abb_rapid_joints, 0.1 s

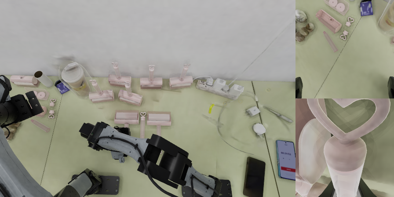R joints 68 131 98 -65 24 -114, 215 117 28, 33 -26 -90, -1 96 -28, 20. L joints 40 77 98 -83 0 10, 216 410 314, 36 30 -88, 52 -85 -8, 98. Camera 57 11 811, 39 1 -92, 3 -100 0
T_ROB_R: MoveAbsJ [68.0,131.1,98.3,-64.8,24.0,-113.8], vmax, fine, tool0;
T_ROB_R: g_MoveTo 20.0;
T_ROB_L: MoveAbsJ [40.0,76.9,98.2,-83.3,0.0,9.9], vmax, fine, tool0;
T_ROB_L: g_MoveTo 98.2;

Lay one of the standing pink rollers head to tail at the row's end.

T_ROB_R: MoveAbsJ [68.0,131.6,98.2,-64.0,24.0,-114.2], vmax, fine, tool0;
T_ROB_R: g_MoveTo 34.4;
